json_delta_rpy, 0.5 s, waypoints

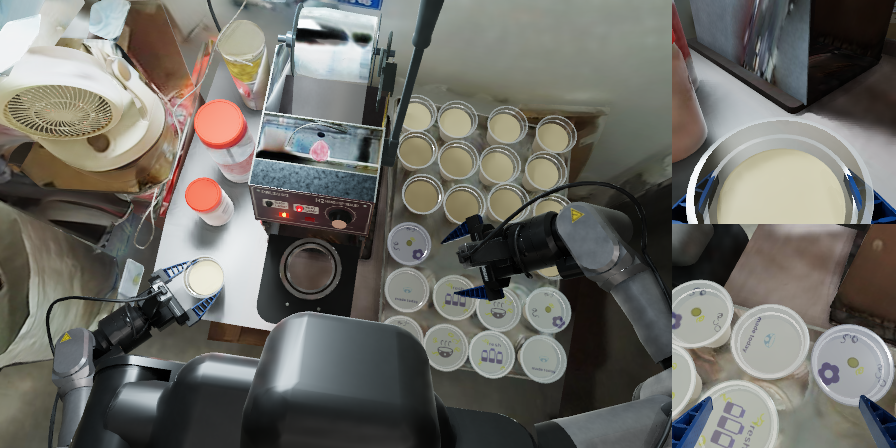R 299 -228 191, -20 57 -80, 93 36 1, 97. L 213 289 66, 72 -64 -26, -67 -74 0, 80. Camera 132 -17 1128, 23 3 -97, 15 -99 0

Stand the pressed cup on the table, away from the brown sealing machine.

{"right": {"position": {"x": 37.8, "y": -82.6, "z": -15.2}, "rotation": {"roll": -25.6, "pitch": -10.6, "yaw": 21.8}, "grip": 1.00}, "left": {"position": {"x": 1.2, "y": -0.5, "z": -4.3}, "rotation": {"roll": -0.2, "pitch": -0.4, "yaw": -0.2}, "grip": 0.68}}
